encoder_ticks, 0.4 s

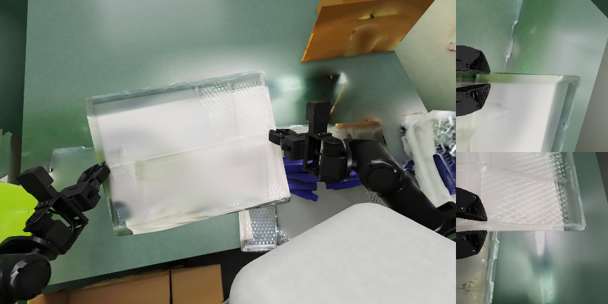R joints -8 -37 19 -126 -86 46 -54, 470 -134 145, 69 21 -70, 8 -97 -22, 12. L joints 5 100 -41 -120 105 -19 12, 457 394 149, 80 -15 -59, 1 -96 27, 12. Camera 162 71 859, 35 -7 -93, -19 -98 0
1953,1630,2267,618,1069,2570,1438,12,2101,3186,1586,683,3244,1833,2183,12

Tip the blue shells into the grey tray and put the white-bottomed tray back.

1919,1795,2373,679,1068,2614,1345,0,2173,3259,1538,776,3349,1836,1999,0
